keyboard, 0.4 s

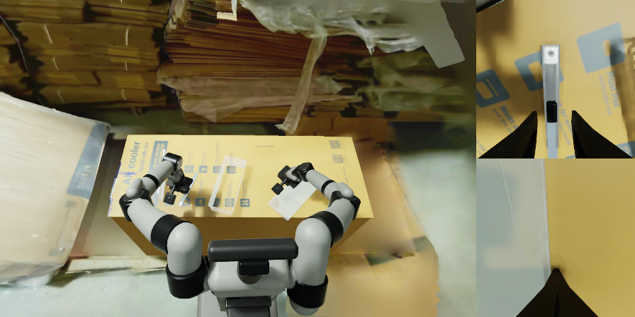R 270 1209 664, 0 98 18, -70 -13 70, 0. L -229 1159 586, -1 100 0, -94 0 34, 30. Camera 1221, 2 83 55, 100 -2 0

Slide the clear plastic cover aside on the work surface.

R> d7 r1 s6 L> a1 f35
